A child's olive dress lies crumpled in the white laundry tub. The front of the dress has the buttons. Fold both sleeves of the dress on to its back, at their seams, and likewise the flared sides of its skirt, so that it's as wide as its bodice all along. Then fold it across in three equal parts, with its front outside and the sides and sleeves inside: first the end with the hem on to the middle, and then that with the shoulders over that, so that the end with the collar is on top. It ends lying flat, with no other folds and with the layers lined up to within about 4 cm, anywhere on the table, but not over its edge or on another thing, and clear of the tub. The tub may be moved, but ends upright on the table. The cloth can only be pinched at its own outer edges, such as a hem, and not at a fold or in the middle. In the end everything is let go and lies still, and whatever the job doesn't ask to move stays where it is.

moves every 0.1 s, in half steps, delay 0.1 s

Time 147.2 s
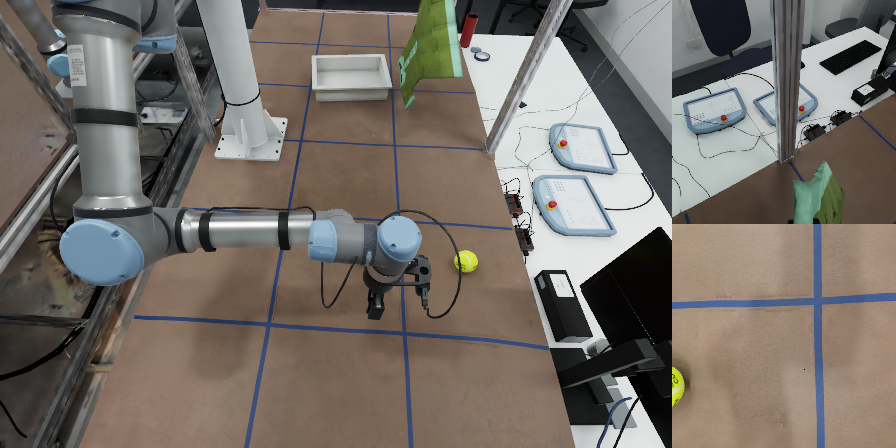C555 R525705333492599507493506400088 L584600574553575462442500419012

hold
hold
hold
hold
hold
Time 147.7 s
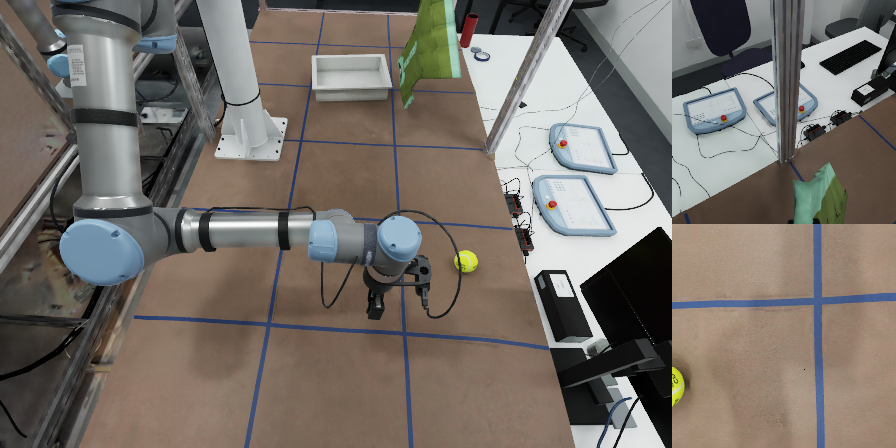C555 R525705333492599507493506400088 L584600574553575462442500419012

hold
hold
hold
hold
hold
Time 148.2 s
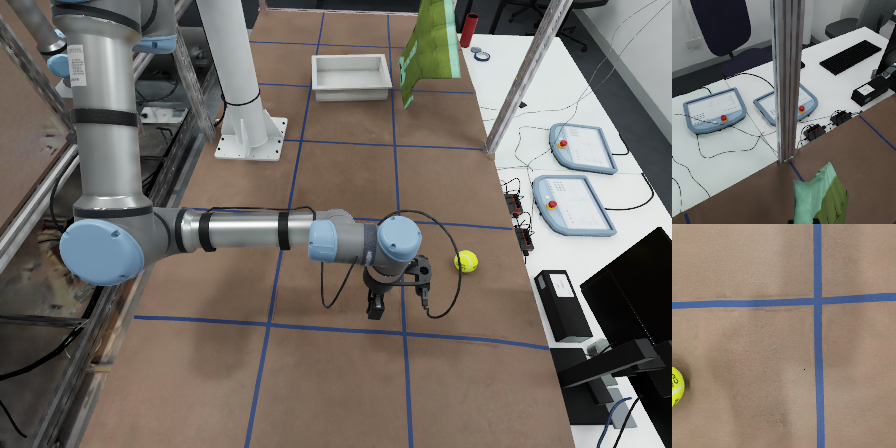C555 R525705333492599507493506400088 L584600574553575462442500419012

hold
hold
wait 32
L500500500500496500490
L500502500500492500490
L500502500500484500490
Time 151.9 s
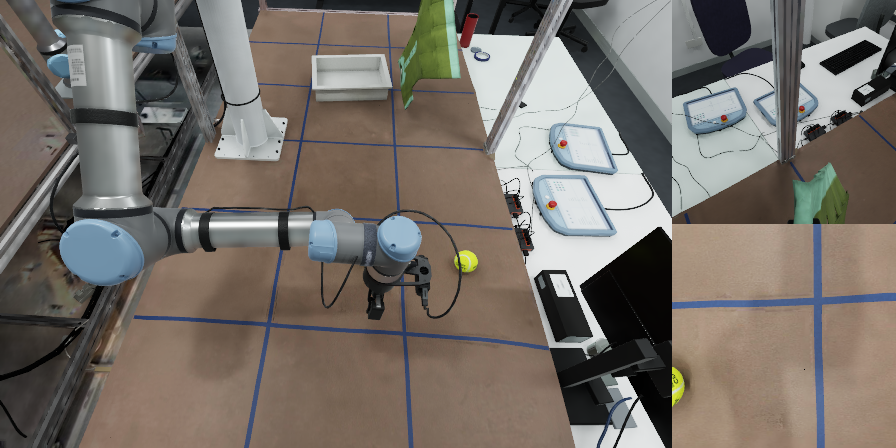C555 R525705333492599507493506400088 L584600574554576462442500418012

L496502496500480500490
L495502494500470498490
L493502493500462498490
L493502493500450498490
L493502493500442498490
